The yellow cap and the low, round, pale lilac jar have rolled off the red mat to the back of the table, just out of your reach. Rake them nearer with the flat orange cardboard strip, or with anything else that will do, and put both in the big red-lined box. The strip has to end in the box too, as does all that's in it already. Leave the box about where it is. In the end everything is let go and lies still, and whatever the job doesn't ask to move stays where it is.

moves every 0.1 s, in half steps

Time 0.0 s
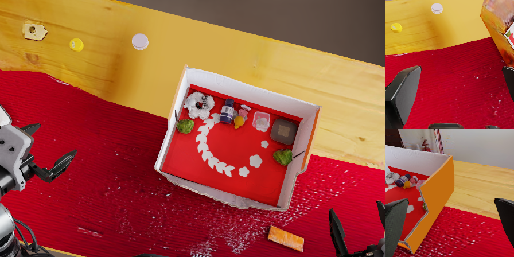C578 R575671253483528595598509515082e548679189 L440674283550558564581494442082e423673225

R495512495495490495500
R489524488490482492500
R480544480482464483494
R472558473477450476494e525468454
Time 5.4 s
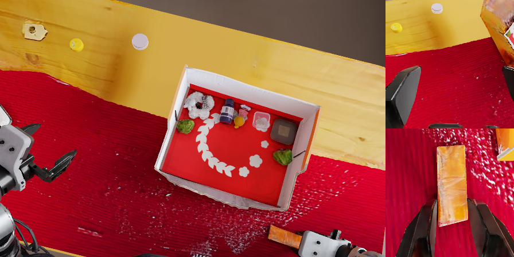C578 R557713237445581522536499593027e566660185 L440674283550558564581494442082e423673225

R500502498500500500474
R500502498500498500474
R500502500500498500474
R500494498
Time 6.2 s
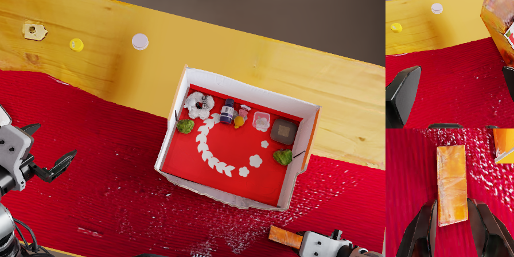C578 R557711237445581522535499594027e566658184 L440674283550558564581494442082e423673225

hold
hold
R500478500 L516496499504510497500
R500458500 L530492496505518495500
R475426507503498504490 L558484492511536492493
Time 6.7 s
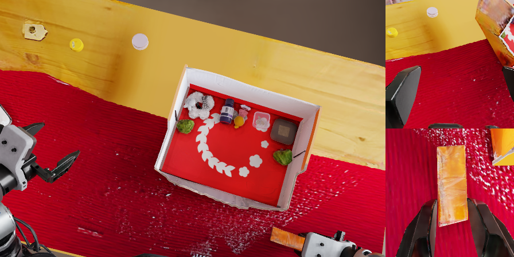C578 R557707236445581521535500594027e567655183 L443673283555556562578494437081e424674225

R450404514508496509490 L576480491514546489493
R420394527511492514490e513444493 L591476487518556486491
R405394536516492517490e513454505 L597476484517560484494e507502513
R397404556516492519490 L601476484517564484492e503498516
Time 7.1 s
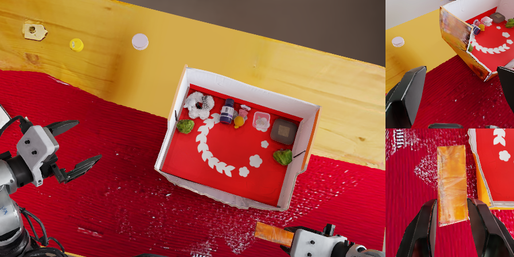C578 R544689241438575523530495595027e570647184 L459669281577544546553497415070e427675229

R398414568515492522490 L602474481519566482494
R405430583512492520490 L603472483521564481492
R411448584504492522490 L601474484519564484494
R418460586502494520490 L596478480517562484493e513490544
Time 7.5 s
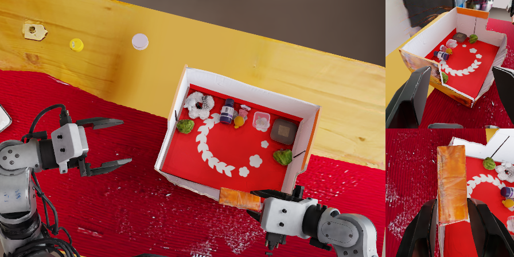C578 R526673258428563527522484596027e572648200 L476664279593531519518505402061e430675236

R423470585498496519490 L592480481515560485495e513486544
R440480578497498513490 L580482482513552485494
R451482569498498509490 L571482486512544487500
R470490553501500504490 L551490488508534490500
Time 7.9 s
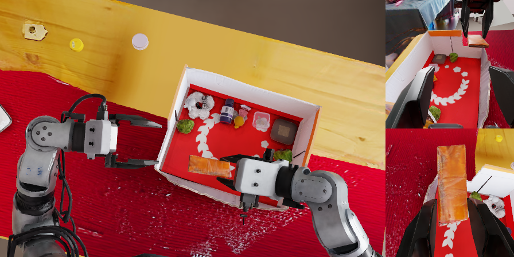C578 R513667271420555524520486597027e569651218 L490661277597523493489514402055e433673243

R482492542 L539492490507528493500e505484524
R495496526 L521496494504516497500e494484511
R499498515 L511492494502508498500
R502500508 L505490495
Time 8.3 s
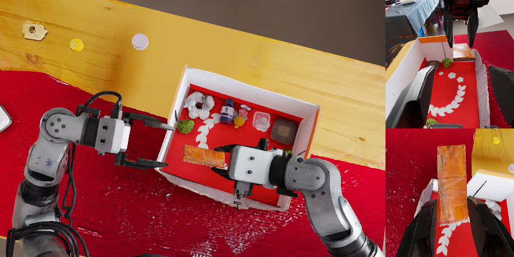C578 R512666274420555524520487597027e567652222 L494661276596523485481515403054e433671245

R500498508 L502490498
R500496508 L502492498
R500496508 L502492498
R502496508 L502492498
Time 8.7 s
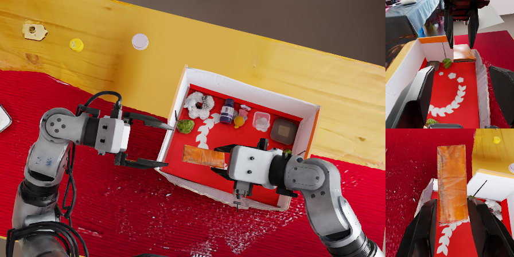C578 R512667274420555524520488597027e567652222 L494661276596522485481515403054e433671246

R500496508 L502492498
R500496508 L502492498
R500494508 L502492498
R502494508 L502494498
R500496508 L500496500
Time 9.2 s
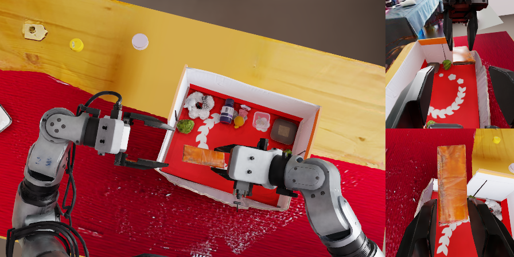C578 R512667274420555524520488597027e567652222 L494660276596522484481516403054e433671246

R500494508
R502494508
R502494508
R500494508
R502494508
R502496508
R500494508
R500494508
R502496508
R502494508
R500494508
R500494508
R502494508
R500494508 L511506494
R500494508 L520514490498498500500
R500494508 L530518486
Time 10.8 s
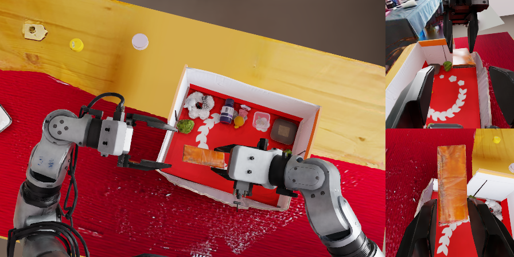C578 R512667274420556524520488597027e567652222 L496660275597521485481516403054e434672245

R500494508 L531520490
R502494508 L527518492e502502498
R501496506 L525518495e500500500
R501498504 L517510492498500500489
